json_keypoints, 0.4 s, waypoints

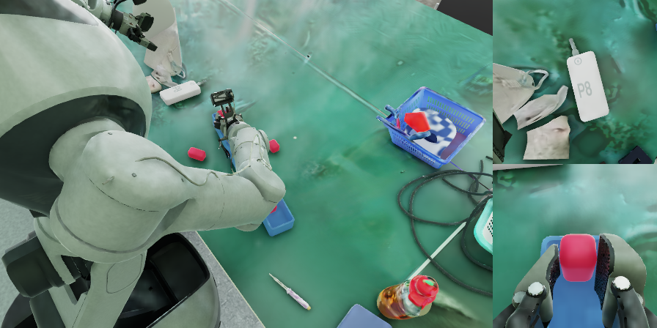R 417 180 59, 24 91 -34, 97 -25 -1, 30. L 351 445 247, 74 -31 -59, -39 -92 0, 121. Camera 3 -475 847, 36 45 -82, 78 -62 0
{"right": {"points": [389.1, 71.0, 100.0, 393.4, 186.6, 59.5, 441.3, 174.1, 59.2]}, "left": {"points": [261.9, 482.8, 318.6, 323.2, 380.3, 247.2, 378.3, 509.7, 247.4]}}

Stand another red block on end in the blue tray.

{"right": {"points": [388.1, 71.2, 99.1, 388.6, 187.7, 58.8, 443.2, 173.7, 58.4]}}
